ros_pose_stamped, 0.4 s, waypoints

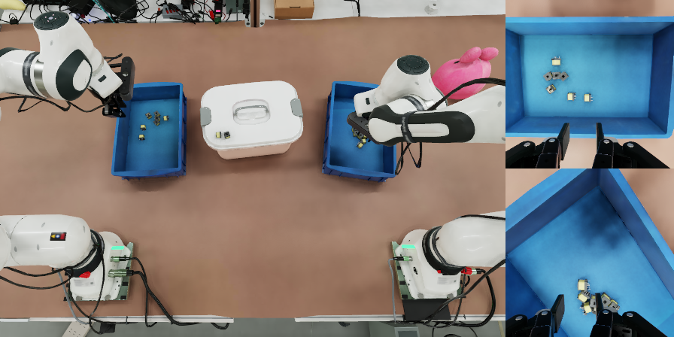R 372 -357 117, -2 -3 -100, 68 74 -4, 39. L 418 439 212, -1 0 -100, -100 -6 1, 34. Camera -87 23 1040, 35 0 -94, 0 -100 -1
right_pose: {position: {x: 0.3715, y: -0.3572, z: 0.1165}, orientation: {x: -0.363, y: -0.932, z: 0.019, w: 0.001}}
right_gripper: {position: 0.0386}
left_pose: {position: {x: 0.4179, y: 0.4393, z: 0.2118}, orientation: {x: 0.727, y: -0.686, z: -0.002, w: 0.004}}
left_gripper: {position: 0.0336}

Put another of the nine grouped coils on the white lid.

right_pose: {position: {x: 0.3799, y: -0.3725, z: 0.1057}, orientation: {x: -0.340, y: -0.940, z: 0.002, w: 0.000}}
right_gripper: {position: 0.0382}
left_pose: {position: {x: 0.4177, y: 0.4394, z: 0.2123}, orientation: {x: 0.727, y: -0.687, z: -0.001, w: 0.004}}
left_gripper: {position: 0.0335}
